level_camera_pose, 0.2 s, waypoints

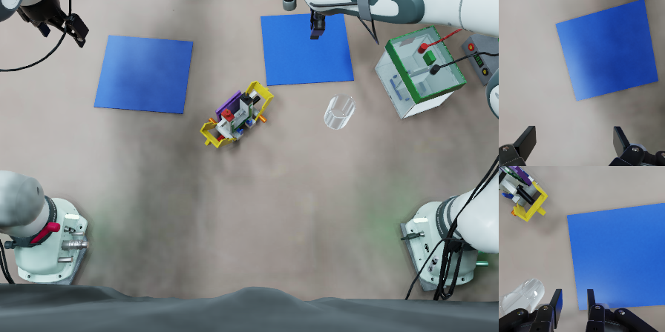R 176 919 648, 3 100 -8, 5 7 100, 31. L -429 853 574, 0 100 0, 94 0 -33, 88. Camera 1146, 1 96 29, 100 -1 0
R544730412503600492505507600031 L393713394500600500594500467088

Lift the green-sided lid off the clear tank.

R574728412501600496544503590032 L393713393500600500594500467088
